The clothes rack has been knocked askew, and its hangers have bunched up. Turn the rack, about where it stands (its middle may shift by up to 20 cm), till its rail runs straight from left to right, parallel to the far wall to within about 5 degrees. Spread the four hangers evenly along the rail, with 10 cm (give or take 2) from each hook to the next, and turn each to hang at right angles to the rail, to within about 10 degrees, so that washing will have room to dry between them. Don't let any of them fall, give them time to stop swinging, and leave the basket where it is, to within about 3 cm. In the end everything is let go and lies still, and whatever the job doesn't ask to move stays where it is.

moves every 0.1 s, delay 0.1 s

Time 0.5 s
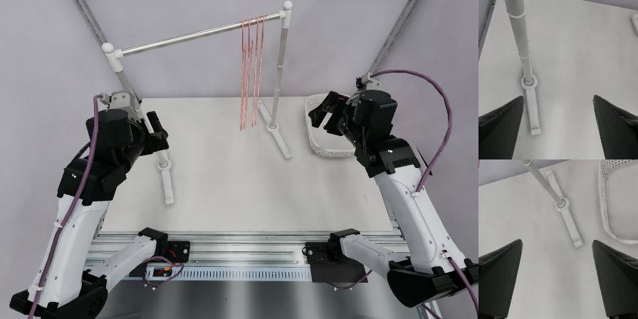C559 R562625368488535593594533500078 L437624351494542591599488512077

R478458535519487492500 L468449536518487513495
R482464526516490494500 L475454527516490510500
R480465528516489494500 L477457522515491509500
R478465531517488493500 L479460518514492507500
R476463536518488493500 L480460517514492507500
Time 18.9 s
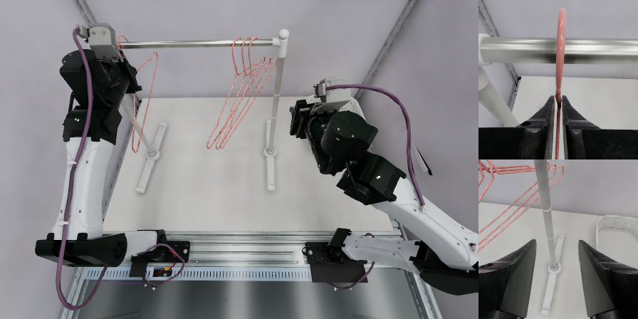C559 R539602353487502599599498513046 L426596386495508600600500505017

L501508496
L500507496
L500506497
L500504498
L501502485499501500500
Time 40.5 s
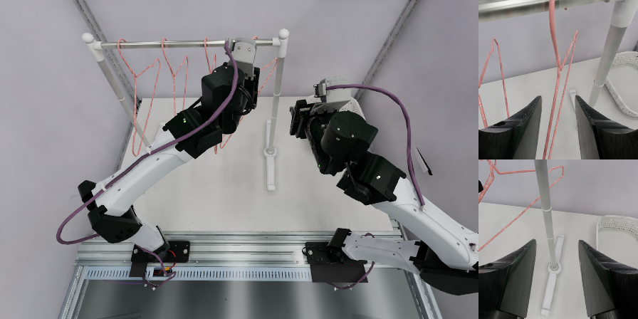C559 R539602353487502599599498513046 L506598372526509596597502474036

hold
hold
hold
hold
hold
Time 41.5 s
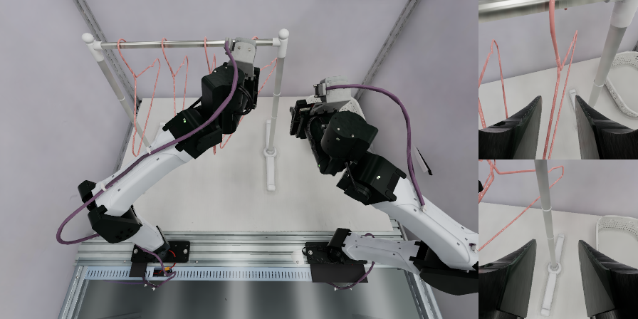C559 R539602353487502599599498513046 L506598372526509596597502474036

hold
hold
hold
hold
hold
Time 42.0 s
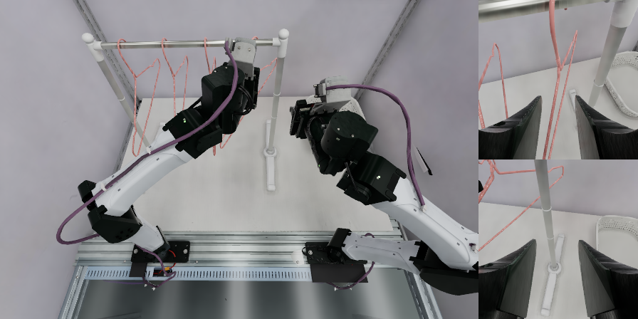C559 R539602353487502599599498513046 L506598372526509596597502474036

hold
hold
hold
hold
hold
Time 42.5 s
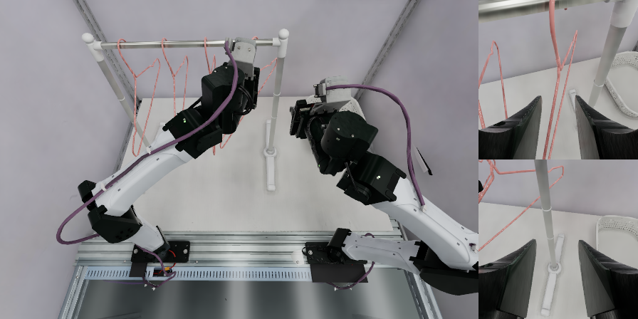C559 R539602353487502599599498513046 L506598372526509596597502474036

hold
hold
hold
hold
hold
hold
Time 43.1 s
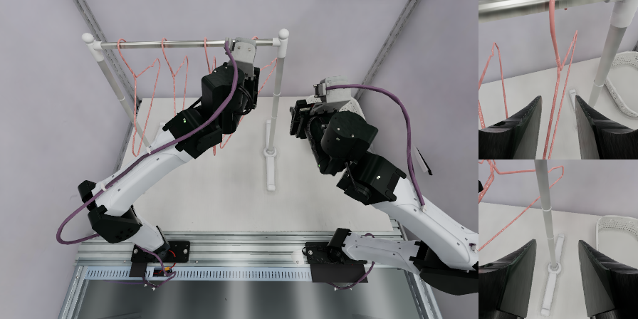C559 R539602353487502599599498513046 L506598372526509596597502474036

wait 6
L502502507
L505503515
L507505525
L511510532
L515514532
L516512527
L513506520
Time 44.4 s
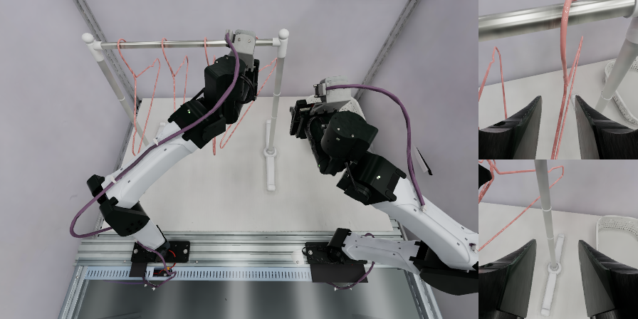C559 R539602353487502599599498513046 L506599380524509597597501476036

L510502514
L506501509501501500465
L506503507501501501465
L506505506500501501476
L506506506
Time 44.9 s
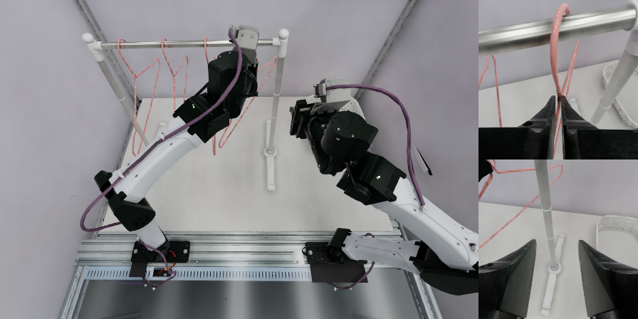C559 R539602353487502599599498513046 L508598383525509596597500474004

L505506506
L505506506
L503506505500497502497
L501505505500494502497
L496505504500487502497
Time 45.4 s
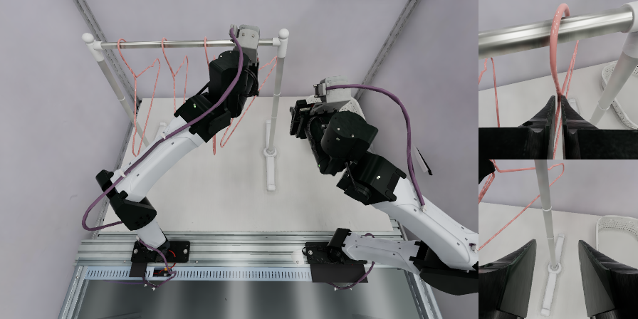C559 R539602353487502599599498513046 L509598384526508596597500474004

L492505502499481502497
L489507500499478502497
L485508500498476502497
L485509498498480502497
L486509498498483502497
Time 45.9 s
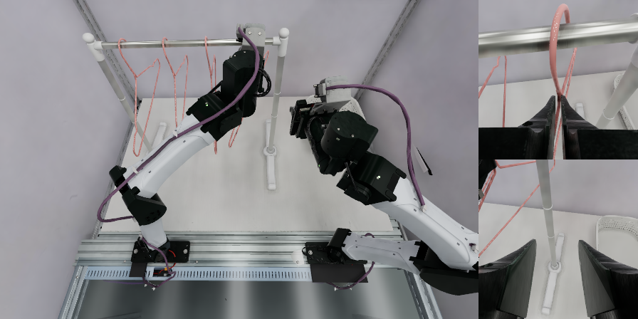C559 R539602353487502599599498513046 L508597385510507599600501490004

L488509497498488502497
L490508497498491501497
L493507497498494501527
L496507497498495501527
L497507496498496501524
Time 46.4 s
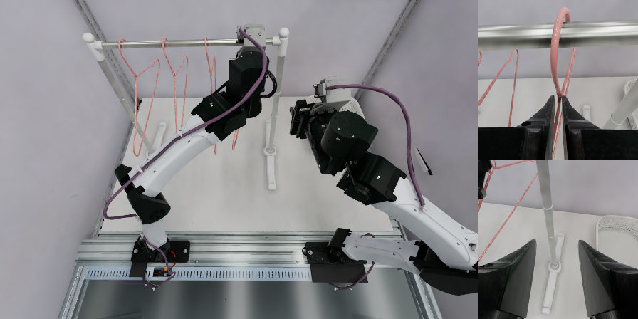C559 R539602353487502599599498513046 L506598386500507600600501500017

L498506497498498501500
L499503497
L500501498
L501499498
L502498489
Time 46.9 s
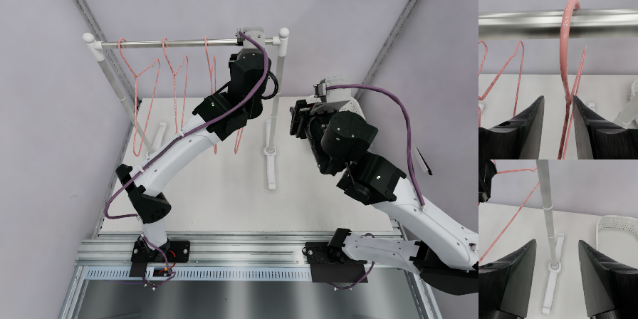C559 R539602353487502599599498513046 L504600385496509600600502504030

L502497480
L502497466
L499496456
L494493453
L490489455502498498500
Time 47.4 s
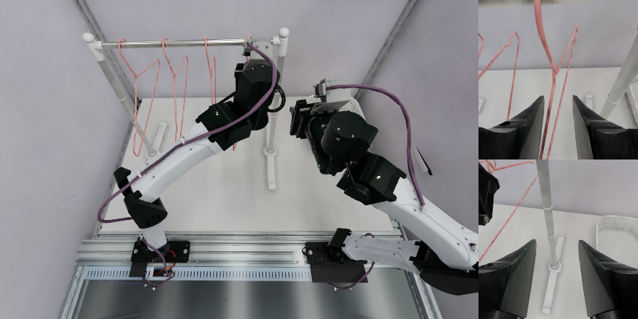C559 R539602353487502599599498513046 L508601376498510600600504501030

L489492462501497499500
L490497470500497500500
L492501476
L492503481
L492502484
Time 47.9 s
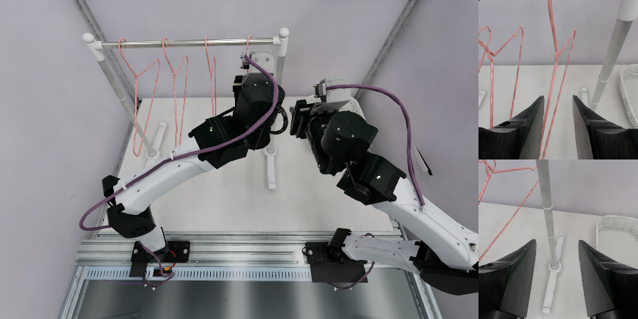C559 R539602353487502599599498513046 L508598363498508600600502502030

L491501486
L491500487
L491500487
L492500487
L493500487
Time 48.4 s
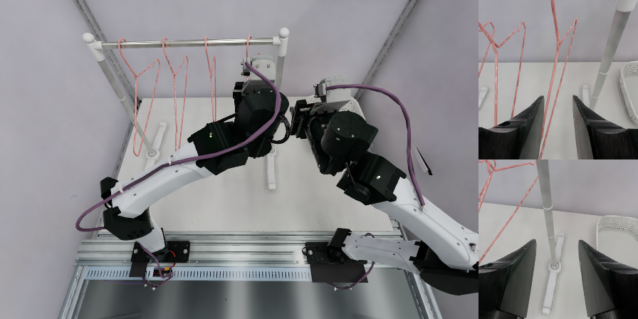C559 R539602353487502599599498513046 L508598359497508600600502503030

L493501490
L493501494
L492500496
L492500497
L493500497
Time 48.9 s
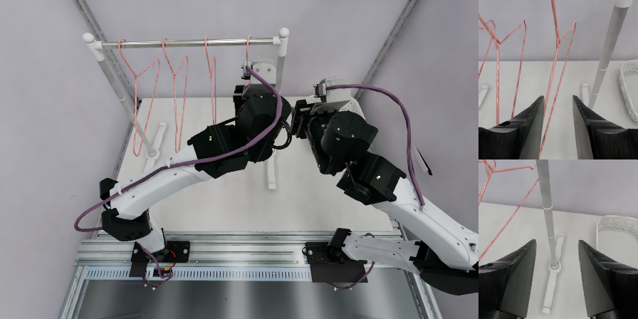C559 R539602353487502599599498513046 L508598357497508600600502503030

L493500497
L494499497
L496500498
hold
L501503500
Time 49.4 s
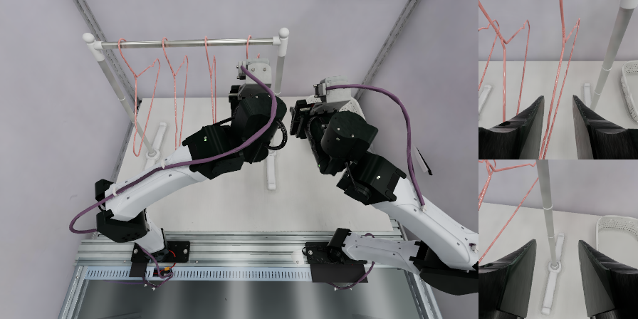C559 R539602353487502599599498513046 L505597356496508600600502504030

L502502501
L502501501
L502501501
L502501501
hold
hold
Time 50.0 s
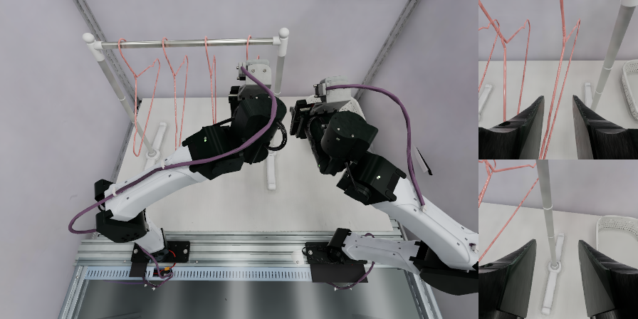C559 R539602353487502599599498513046 L505598356496508600600503504030

hold
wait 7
L500501504500503500500
L499503508500506500500
L496505516500513500500
L491502522501518499500
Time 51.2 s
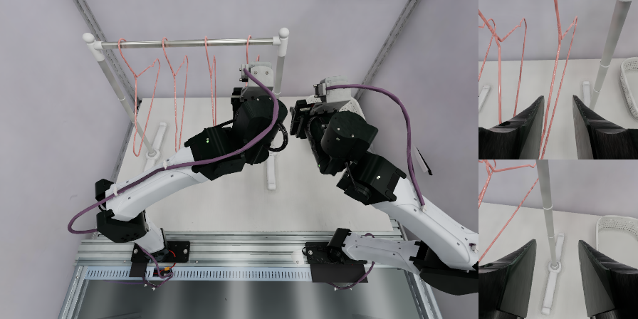C559 R539602353487502599599498513046 L507601357499509600600504500030

L488493528502518496496
L493485526503516494500
L503484522503515494500
L508491518503513497500
L507495514502511499500
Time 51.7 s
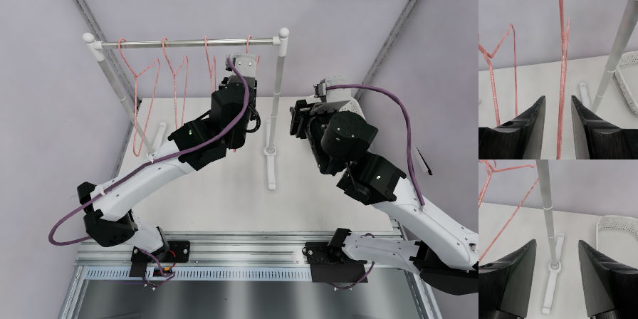C559 R539602353487502599599498513046 L503602367513510599599503486027

L506496512502508499500
L505496511502506499500
L504496512502504499500
L504497513501503499500
L504497513
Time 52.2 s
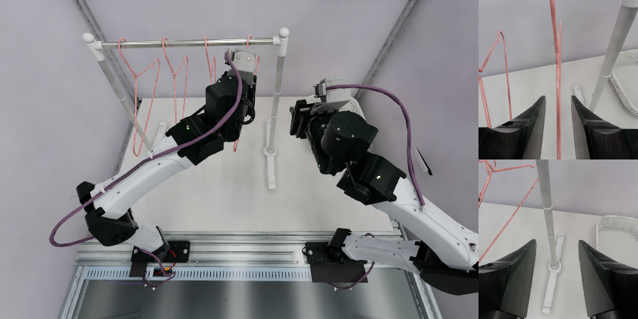C559 R539602353487502599599498513046 L504602371520510597598502480027

L503494511
L501489507502502498500
L499485504503501497500
L497484503503501497500
L497485503503501497500
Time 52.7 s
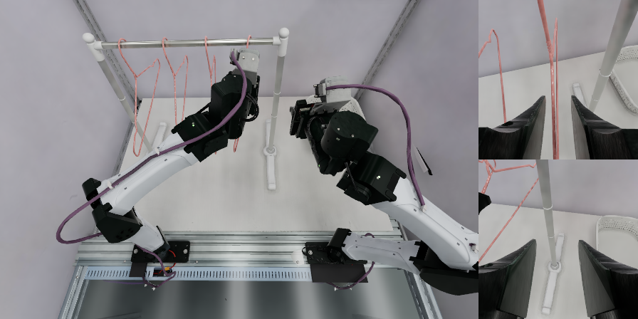C559 R539602353487502599599498513046 L506605373522512597597503478027

L497486503503501497500
L497487503503500498500
L498491501502500498500
L499493500
L500497500
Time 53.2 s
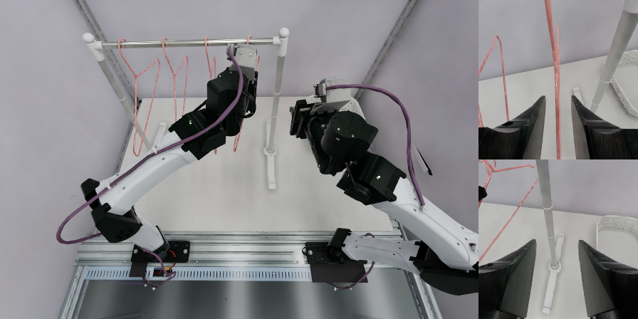C559 R539602353487502599599498513046 L505602374522510597598502478027

hold
hold
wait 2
L500500508
L500501516
L502501525
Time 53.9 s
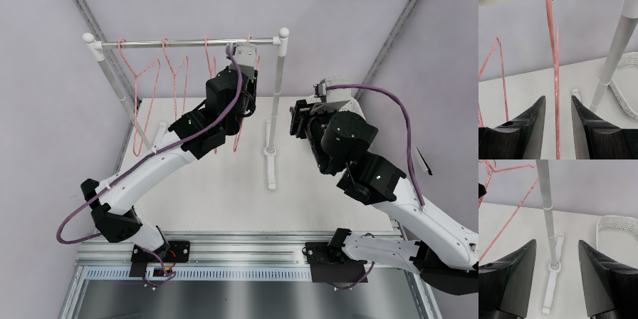C559 R539602353487502599599498513046 L505601375522509597598501478027

L506504531
L510506527
L511505523
L509504514
L506501509
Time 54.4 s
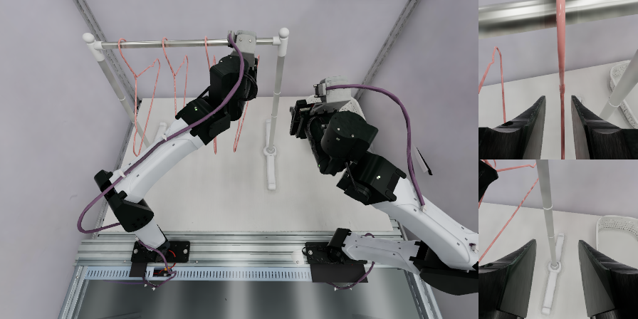C559 R539602353487502599599498513046 L506601385521509597598501479027

L503502504500502501474
L503503502500501501474
L503505501499501502484
L503505501
L502505501
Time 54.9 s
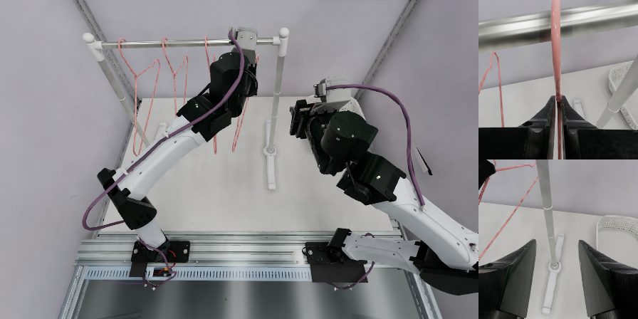C559 R539602353487502599599498513046 L507600387522508597598501478004

L502505501
L502504501499498501497
L501504501499496501497
L500504501499489501497
L498505500499483501497
L495506500498479501497
L494508498498479501497
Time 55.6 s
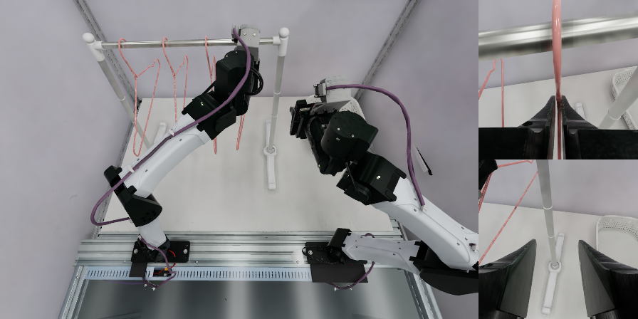C559 R539602353487502599599498513046 L508599388515507599599501485004

L491509497498482501497
L490509497498485501497
L491508496497489501497
L493507497497492501497
L494507497498495501527
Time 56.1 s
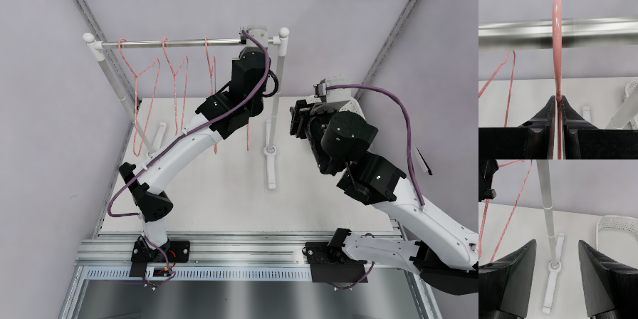C559 R539602353487502599599498513046 L507600388500507600600502500004

L495507496498496500527
L497507496498497500523
L497507496498498500500
L498506498
L499505498
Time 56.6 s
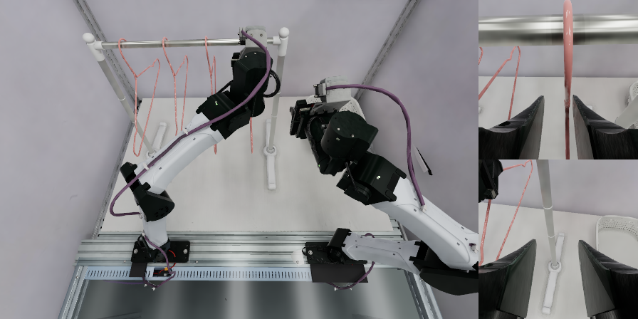C559 R539602353487502599599498513046 L506600388496508600600502504030

L500502498
L500498489
L500495479
L500493465
L499488455
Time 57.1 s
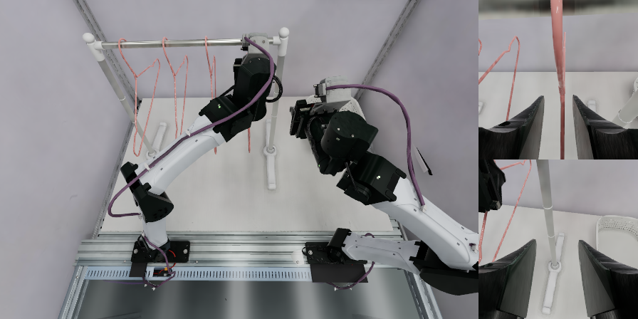C559 R539602353487502599599498513046 L507605386496510599600505504030

L496484453503499497500
L494484457503498497500
L493488464502497498500
L494493471501497499500
L495497477
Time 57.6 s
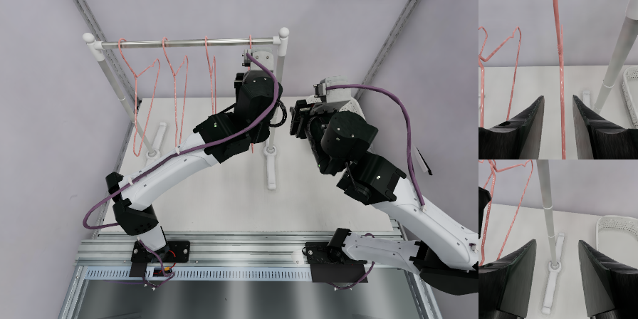C559 R539602353487502599599498513046 L508601369497508600600503502030

L495498481
L494497484
L494496486
L494496488
L495495488
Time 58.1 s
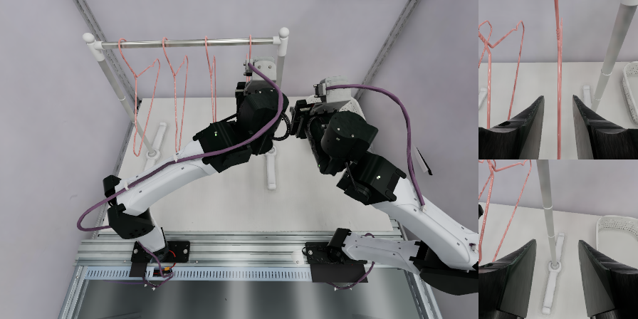C559 R539602353487502599599498513046 L508601363496508600600503504030

L495496488
L496496488
L496496491
L495496494
L495496497
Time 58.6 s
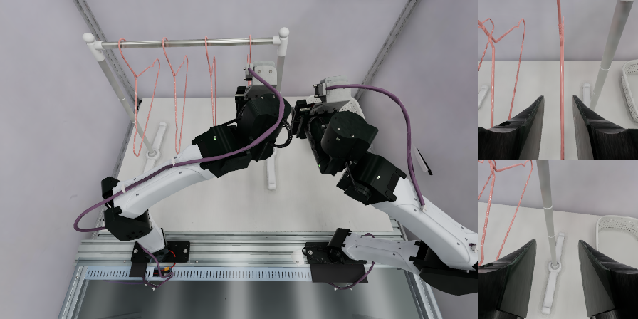C559 R539602353487502599599498513046 L508601359496508600600503504030

L496496498
L496496498
L496496498
L496496498
L497497498
L499499499
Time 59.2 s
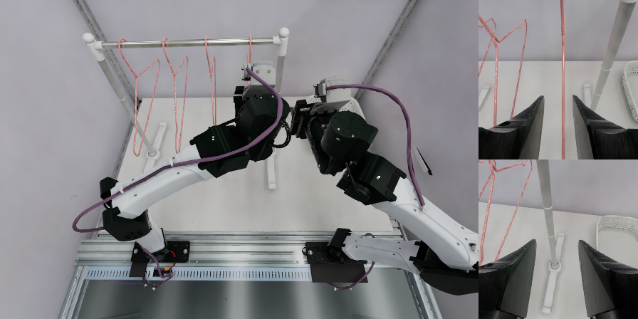C559 R539602353487502599599498513046 L507600359495508600600502505030

hold
L502502500
L502502500
L502502500
L502502501
L501502501
L501502501
L501502501
L501502501
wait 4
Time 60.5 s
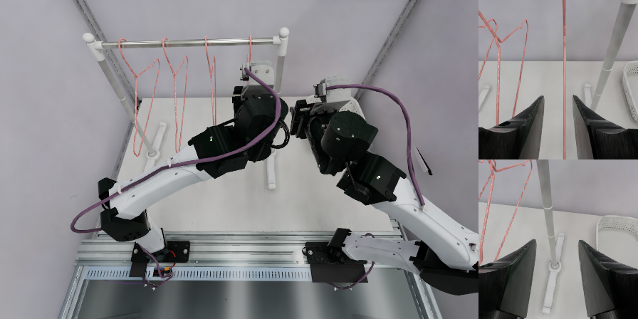C559 R539602353487502599599498513046 L507600358495508600600502504030

hold
hold
hold
hold
hold
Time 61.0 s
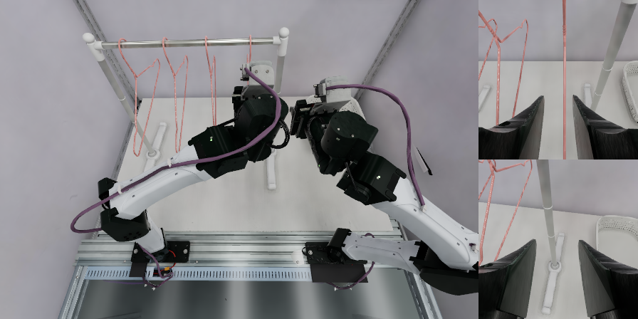C559 R539602353487502599599498513046 L507600358495508600600502504030

hold
hold
hold
hold
hold
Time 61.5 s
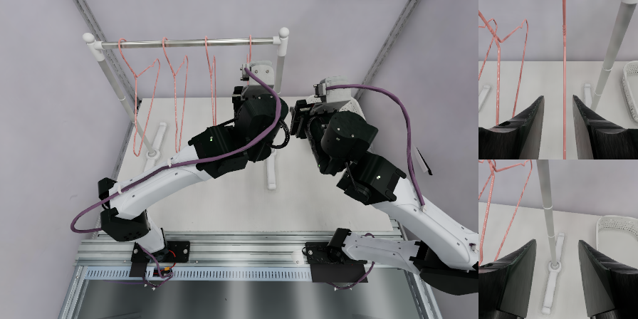C559 R539602353487502599599498513046 L507600358495508600600502504030

done
